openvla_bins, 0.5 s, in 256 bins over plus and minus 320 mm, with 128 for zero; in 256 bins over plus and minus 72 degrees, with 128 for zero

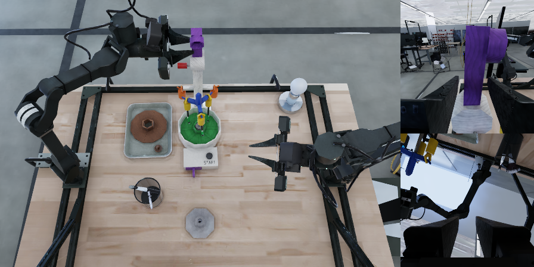R 140 48 755, -94 -6 33, -9 99 -8, 23. L -31 -254 835, 100 -4 1, 4 94 -33, 37. Camera 1020, -1 -42 -91

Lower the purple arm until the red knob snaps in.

128 128 128 128 128 128 75 132 128 128 128 128 128 120
